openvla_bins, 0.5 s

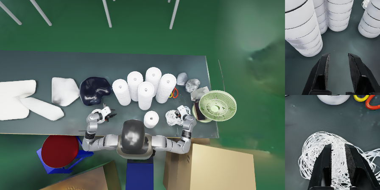R 271 138 1091, -36 -24 90, 85 -49 21, 18. L -197 124 986, 71 -16 69, 47 83 -30, 27. Camera 1155, 1 -35 -94

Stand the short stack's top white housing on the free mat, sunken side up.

128 133 144 126 128 123 52 225 150 109 127 167 239 81
